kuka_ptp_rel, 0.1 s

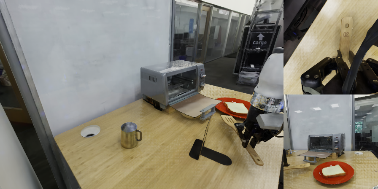R joints -12 -4 13 -167 4 165 46, 348 -1 48, 2 0 -100, 76 65 1, 23. Camera 299 564 444, 70 -58 -41, -64 -77 -1

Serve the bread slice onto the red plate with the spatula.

PTP_REL {A1 -0.12, A2 1.18, A3 -0.21, A4 0.19, A5 -1.29, A6 0.95, A7 0.91}
GRIP(0.0)
